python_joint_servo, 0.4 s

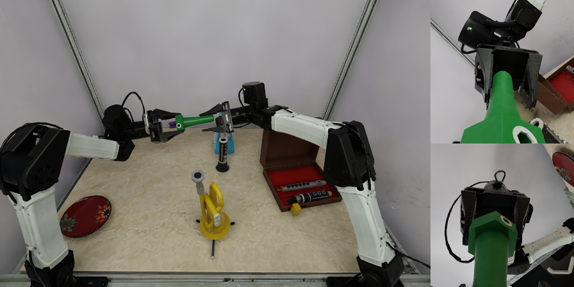R joints 33 129 116 -4 -64 112, 409 41 270, -13 98 -13, -61 -19 -77, 48. L joints -16 110 64 62 67 27, 400 128 271, 12 -99 12, -73 -17 -67, 50. Camera -170 7 659, 77 0 -64, 0 -100 0
right.servo_j([0.571, 2.260, 2.019, -0.076, -1.113, 1.957])
right.gripper.move(0.048)
left.servo_j([-0.274, 1.914, 1.120, 1.090, 1.163, 0.465])
left.gripper.move(0.050)

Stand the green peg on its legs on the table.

right.servo_j([0.601, 2.306, 2.104, -0.063, -1.076, 1.985])
left.gripper.move(0.045)
